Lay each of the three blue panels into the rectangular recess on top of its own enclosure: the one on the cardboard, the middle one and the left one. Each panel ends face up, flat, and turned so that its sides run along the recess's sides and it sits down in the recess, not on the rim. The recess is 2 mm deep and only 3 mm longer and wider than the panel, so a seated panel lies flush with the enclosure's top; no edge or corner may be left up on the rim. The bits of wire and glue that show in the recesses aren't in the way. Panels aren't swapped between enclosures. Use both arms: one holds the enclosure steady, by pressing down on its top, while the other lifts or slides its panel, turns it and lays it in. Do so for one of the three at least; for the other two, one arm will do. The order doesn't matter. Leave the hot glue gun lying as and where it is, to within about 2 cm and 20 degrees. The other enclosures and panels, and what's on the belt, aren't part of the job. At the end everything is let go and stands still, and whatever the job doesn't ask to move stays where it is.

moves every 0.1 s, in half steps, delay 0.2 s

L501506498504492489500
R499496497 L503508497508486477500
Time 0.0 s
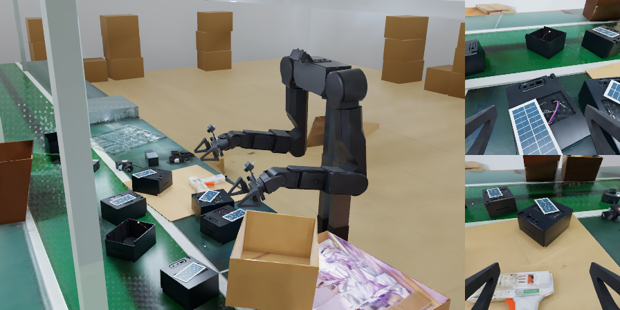C520 R461683748411534469466499594099e571682799 L500685639413536468466502594100e617682669

R499496497 L493494502512484479492
L487482500513484481492
L487480500513484483491
L490486498513484483500
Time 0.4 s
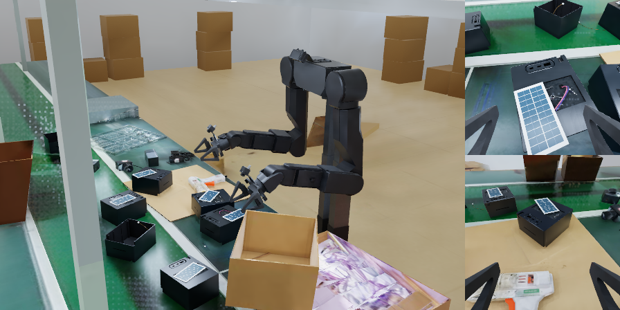C520 R461683748411534469466499594099e571682799 L503690638425555463456502590094e613683672

L490490498513484481494
L491494497514484480500
L489496496518484481493e445496486
L494504493518482479500e447494483
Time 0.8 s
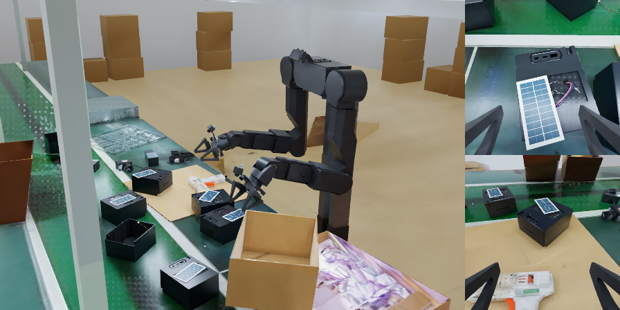C520 R461683748411534469466499594099e571682799 L503690638441571461446502584085e603683674

L492506493516484478494
L489506496516486478500
L491508497518484479493
L492508497522482480495
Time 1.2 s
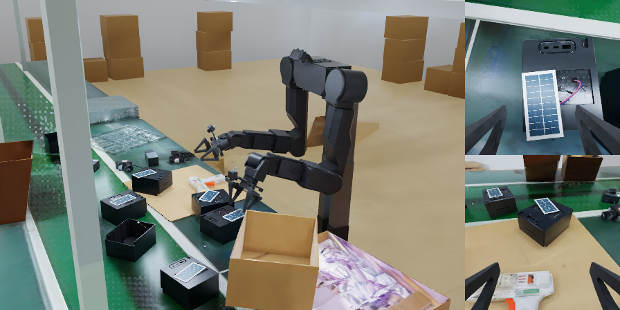C520 R461683748411534469466499594099e571682799 L504692637459584465436501577077e593682672

L494504493512488490500
L492500493
hold
hold
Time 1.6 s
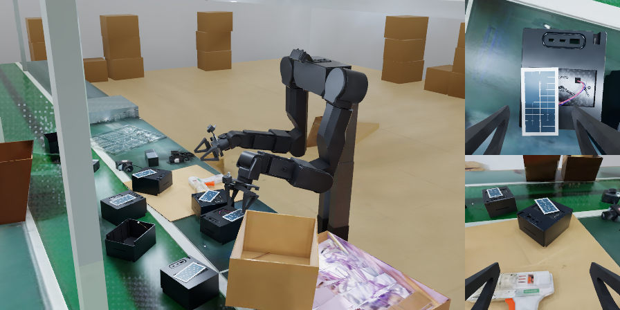C520 R461683748411534469466499594099e571682799 L503693637472592472429500571071e585681672

hold
L500508500
L502512501
L504514501
L506514502
L508520503
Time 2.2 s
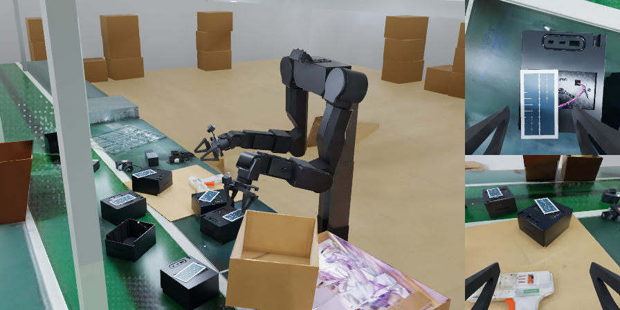C520 R461683748411534469466499594099e571682799 L503693636471591471429500571071e585681672

L509520505
L511520506
L509518505
L508518503
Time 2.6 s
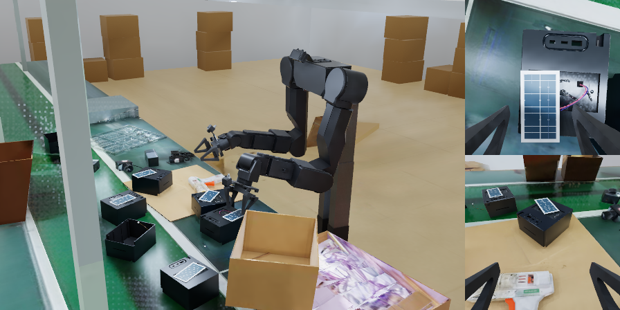C520 R461683748411534469466499594099e571682799 L503695636471591470429500570071e586681673

L507520505e512502491
L507520505e512500490
L508518503
L508516501
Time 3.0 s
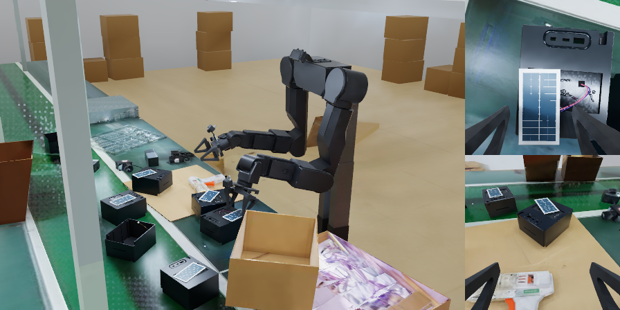C520 R461683748411534469466499594099e571682799 L503696637471591471428499569071e586681673

L506516500
L506518502
L508518503
L508516503
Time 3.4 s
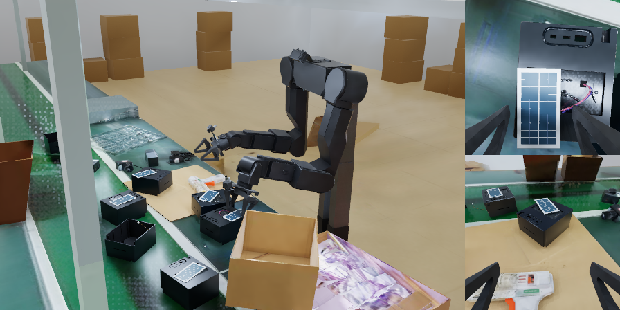C520 R461683748411534469466499594099e571682799 L503698637471591471428499569071e587681673

L508512503
L508512503
L508512503
L508512503
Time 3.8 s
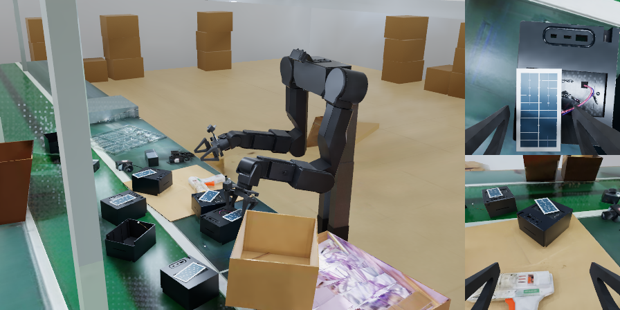C520 R461683748411534469466499594099e571682799 L503698637471591471428499569071e587681673

L508512503
L508512503
L508510503
L508510503
L500500500500500500500
hold
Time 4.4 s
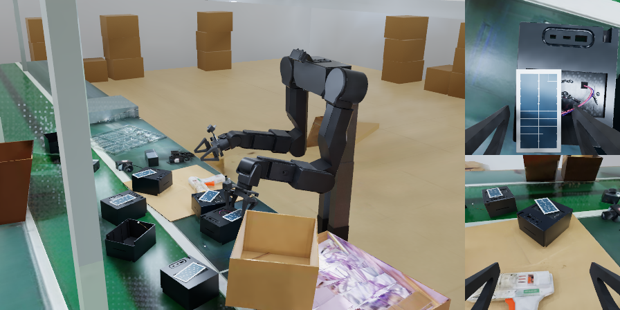C520 R461683748411534469466499594099e571682799 L503699636470591471429499570071e587681672

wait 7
L500500500500500500473
L500500500500500500473
L501500498500500500485
hold
L499500502500500500495
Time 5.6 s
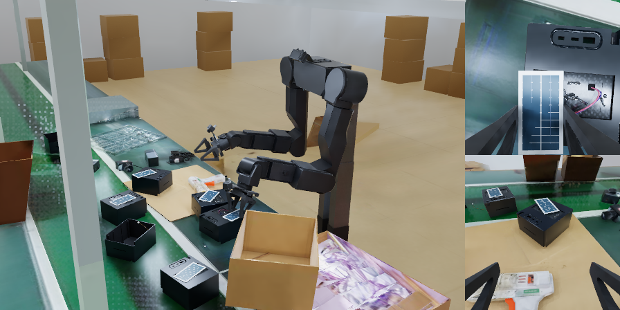C520 R461683748411534469466499594099e571682799 L503699636471591470428500570049e587681672

L499500502500500500495
L499492502500500500505
L499482502
L495482502500516500500
L489484500499532504500
L489484494496536505500
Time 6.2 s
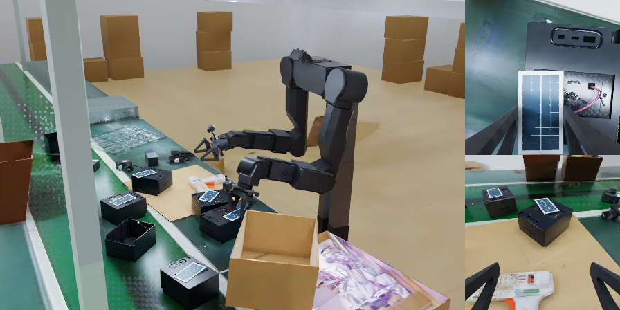C520 R461683748411534469466499594099e571682799 L503698637471592472430499571049e588681671

L494486493497534503500
L493486495497536503500
L491486495495536502500
L493486495497536503500
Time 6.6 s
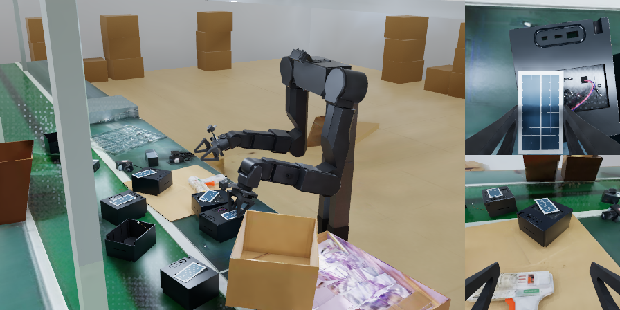C520 R461683748411534469466499594099e571682799 L502698637465592482451498587049e591680663

L491486495497536503500
L490488492495536502500e512476432
L486490493497536503500e507470428
L488490487493536502500
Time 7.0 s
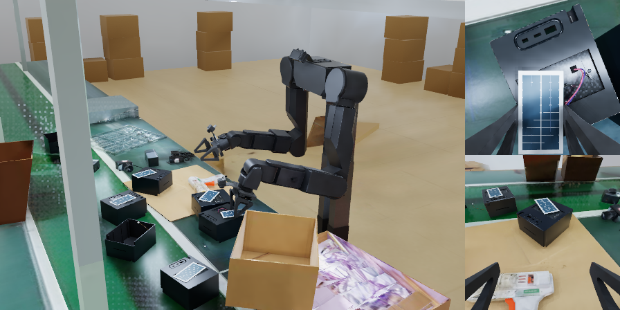C520 R461683748411534469466499594099e571682799 L501698638461592492476498597049e595677653

L481490487497534503500
L481490489497534501500
L481490489497534501500e488456429
L480490491497536503500e486450427
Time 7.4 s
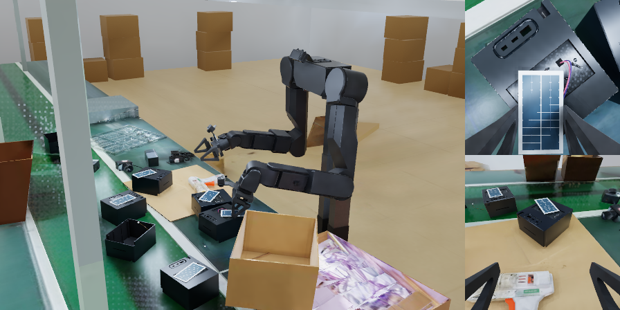C520 R461683748411534469466499594099e571682799 L501698638460591503503498600049e597672641

L487492484491538501500
L484490486497534501500
L481490487497534501500
L481490487497534503500e471448447
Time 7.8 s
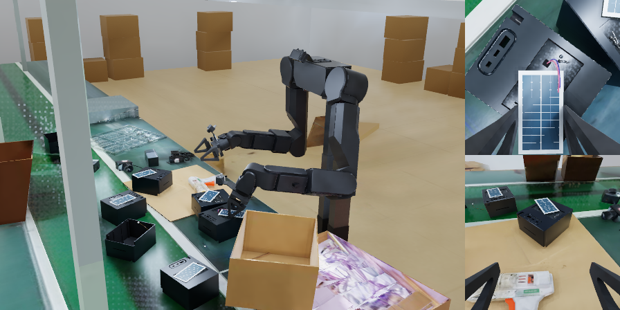C520 R461683748411534469466499594099e571682799 L499698638461591514530498595049e596665630

L481492487497534503500e468446448
L485492482494536500500
L482492485497534501500
L482494485497534501500
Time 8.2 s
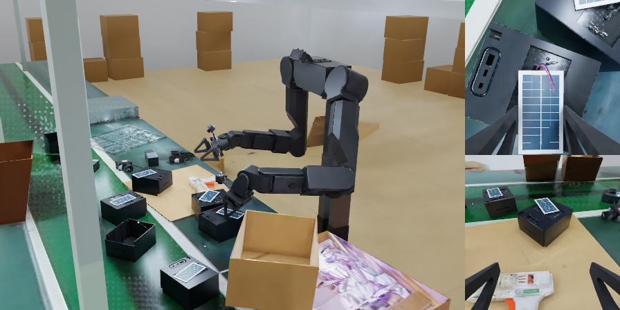C520 R461683748411534469466499594099e571682799 L498698639465591524555499584049e591657621

L485494484497532501500
L485494484498516499500
L489494483
L491492488
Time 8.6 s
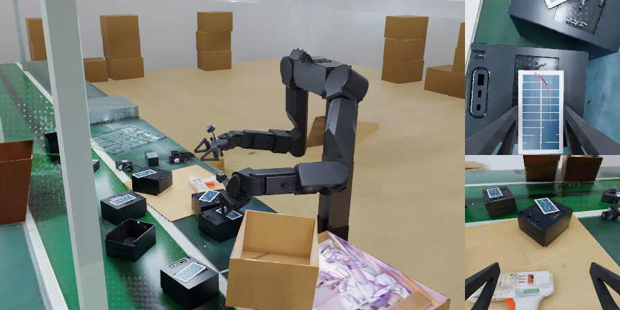C520 R461683748411534469466499594099e571682799 L496698639472590533574499568049e585651618

L493492491
L493492491
L493492491
L493492491
L493492491
L486494497497502501500
L484494503500506500500
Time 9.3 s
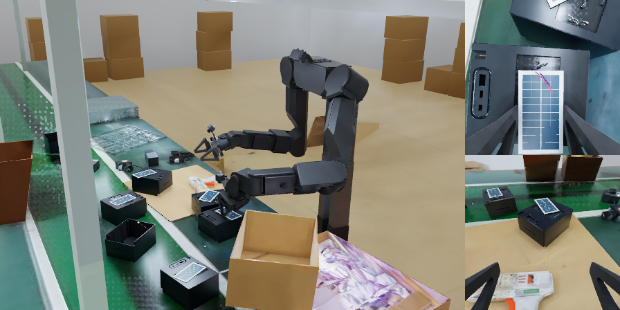C520 R461683748411534469466499594099e571682799 L496698638472590533574498567049e583650617

L483496511502506501500
L484496515502506501500
L483498524504508499500
L478498530504508499500
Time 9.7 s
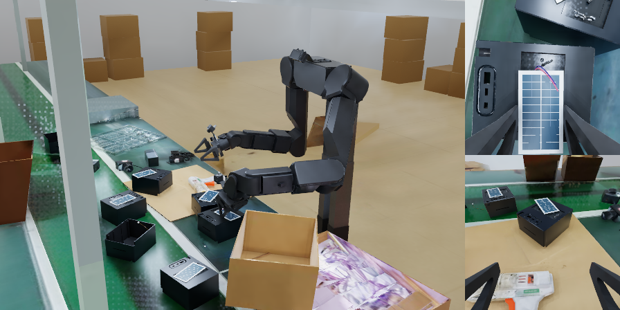C520 R461683748411534469466499594099e571682799 L495698637474591532575498566049e581648617

L481500527504504499500
L488500527504504501500
L494500523504504501500
L494500523
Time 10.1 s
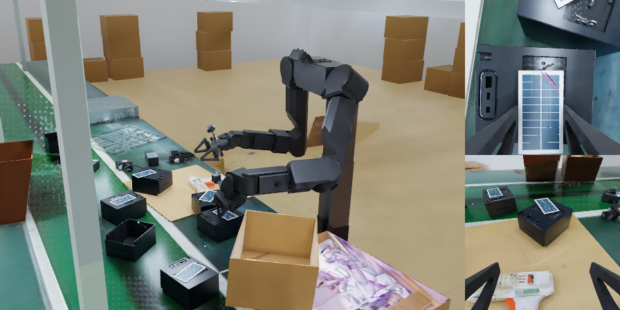C520 R461683748411534469466499594099e571682799 L493698637476592532577498564049e578648617

L494500523
L494500523
L494500523504504501500
L494500523504504501500
L494500523
L488500526504506501500
L483500528504508501500
L484500526502506501500
L488500521
L494500515
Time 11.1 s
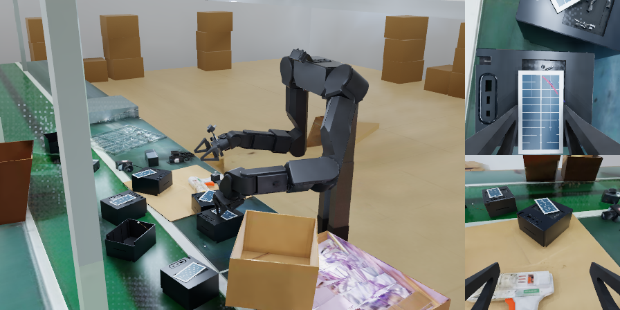C520 R461683748411534469466499594099e571682799 L492698638477591533578497563049e577647618

L495500513
L495500513
L495500513
L495500513
L495500513
L496500511
L497500509
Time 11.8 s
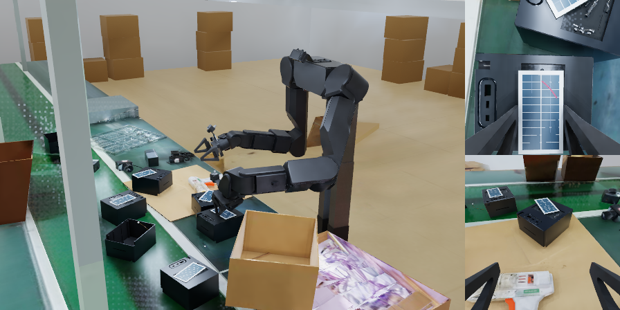C520 R461683748411534469466499594099e571682799 L492698639477591534578497563049e576648618

L498500506
hold
hold
hold
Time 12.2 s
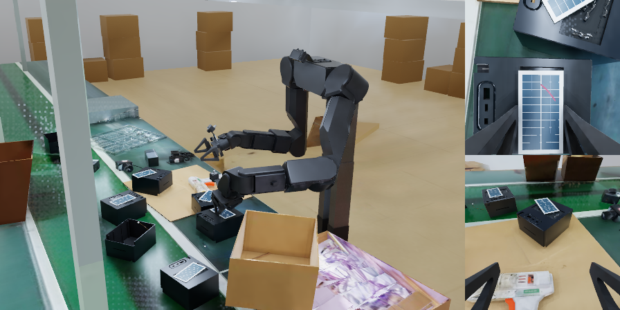C520 R461683748411534469466499594099e571682799 L491698640477591534578497562049e576648618

L498502506502502501500
L495502507
L496502505
hold
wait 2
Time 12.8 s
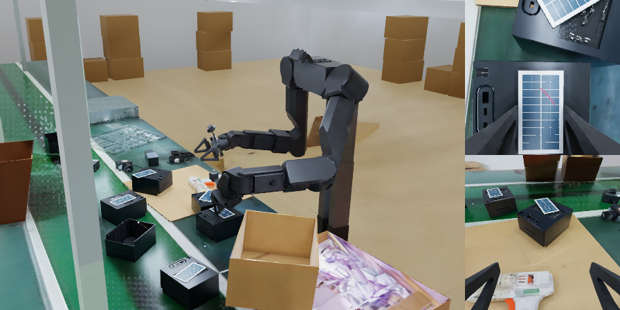C520 R461683748411534469466499594099e571682799 L490698641477591535579497561049e575648619

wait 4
L499502497500502500500
L499500497
hold
hold
hold
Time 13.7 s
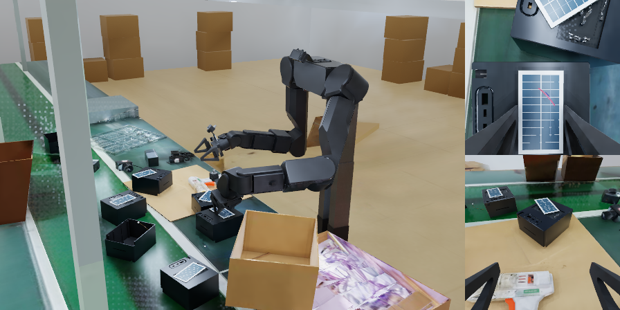C520 R461683748411534469466499594099e571682799 L490698641477591536580497560049e574648619

hold
L498500499
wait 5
L499500497
L498500499
L498500499
L499502497
hold
hold
hold
hold
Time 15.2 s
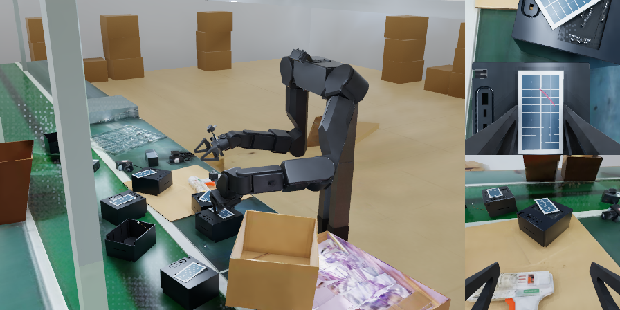C520 R461683748411534469466499594099e571682799 L490698642477590536580497560049e574648619

L501502498500498500514
L501502498500498500512
L501502498500498500508
L502500494
L502500494
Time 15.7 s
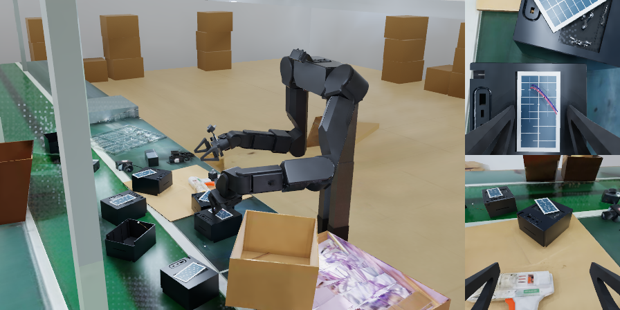C520 R461683748411534469466499594099e571682799 L489698642476590536580497560059e574648619

L502500494
L502500494
L502500494
L502500494
L502500494
L502500494
L501500496
L501500496
L501500496
L501494496
L501490496
L499492497498500499484
L500500500500500500484
L500500500500500500492
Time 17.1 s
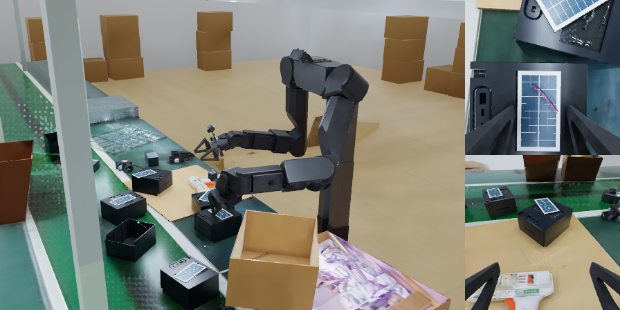C520 R461683748411534469466499594099e571682799 L489698642477591535579496561056e574648619

hold
hold
hold
hold
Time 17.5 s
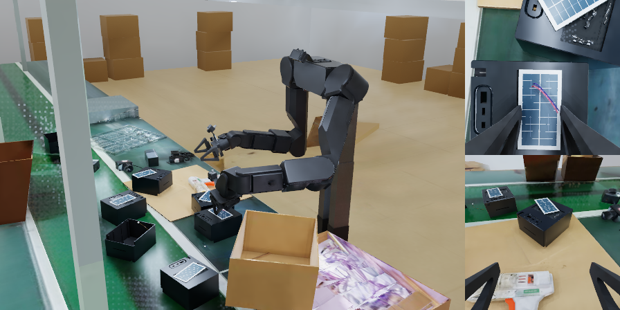C520 R461683748411534469466499594099e571682799 L489698641477591535579496561043e574648619

L499498497500500500484
L498498495500500500484
L496498492500498500491
L497500490
L496498492
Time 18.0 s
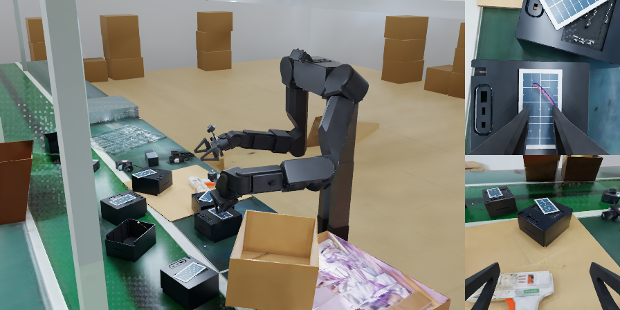C520 R461683748411534469466499594099e571682799 L489698641477591535579496561026e574648619

L499496491
L499496491
L499494491
L500500500
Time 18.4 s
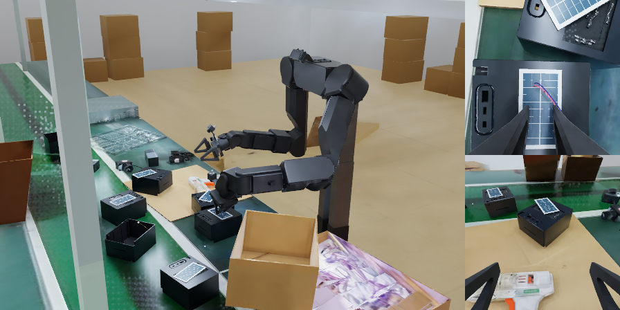C520 R461683748411534469466499594099e571682799 L489698641477590536579496562026e573647619

hold
hold
L499496502
L499496502
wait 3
L506498496
L512498491500498500500
L514500490500496500500
L520502486500494500500
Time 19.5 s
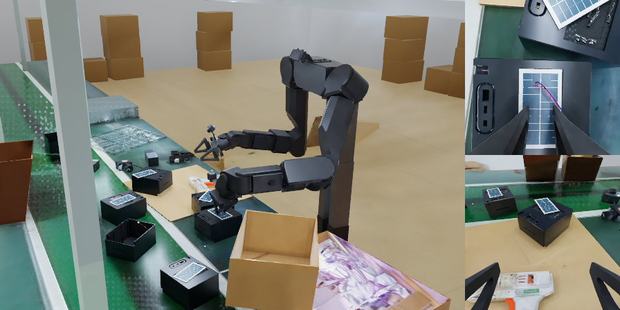C520 R461683748411534469466499594099e571682799 L489698641477591535578496562026e574647619

L516504487
L516504485
L519504483500496500500
L519506483
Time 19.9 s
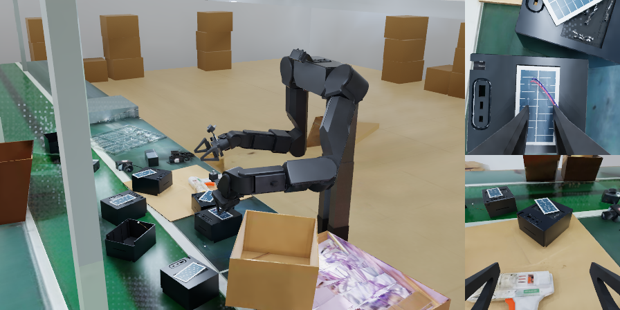C520 R461683748411534469466499594099e571682799 L491698641476591535577496563027e576648619

L520506482500494500500
L520506482501492498500
L522508480499494497500
L517508483
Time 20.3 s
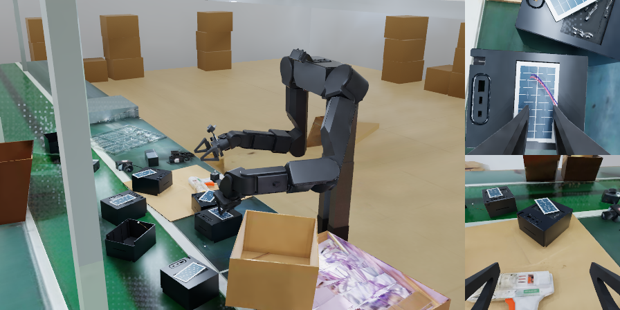C520 R461683748411534469466499594099e571682799 L492698640475590535576496565027e578648618

L512508490
L510508489
L510508491
L500500500500500500500
hold
hold
L502500494
L502500494
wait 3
L501490498
L500482500
L472484513499502502500
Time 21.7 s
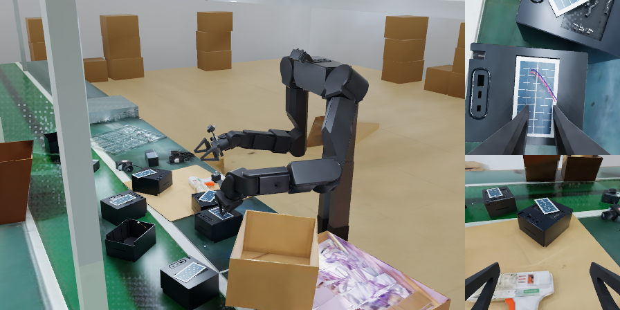C520 R461683748411534469466499594099e571682799 L493698639475591534575496566027e579649618

L444486526497504503500
L446486525
L440488536501506504494
L439498527497506501494
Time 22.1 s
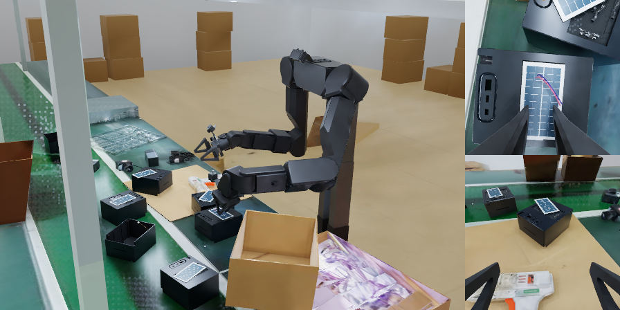C520 R461683748411534469466499594099e571682799 L489696640475591533575497566027e575648619

L451498516
L442490530499504502500
L444496526
L452496525500502500500
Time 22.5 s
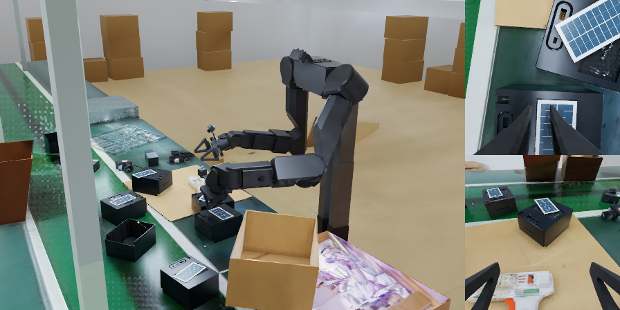C520 R461683748411534469466499594099e571682799 L479696645475591532577499564020e565647623

L472498518
L493510502
L499518496
L499516497
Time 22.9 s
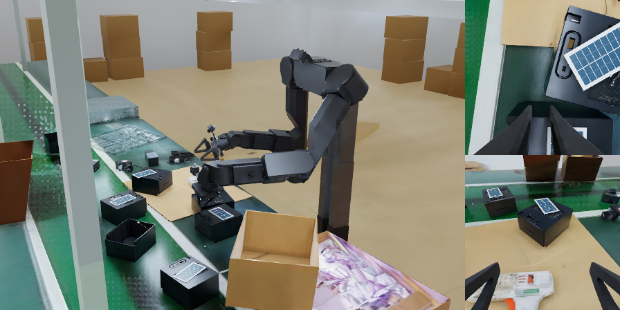C520 R461683748411534469466499594099e571682799 L472696649474591532578500563020e558645626

L499516497
L498516499
L507512494
L517510489497496497500
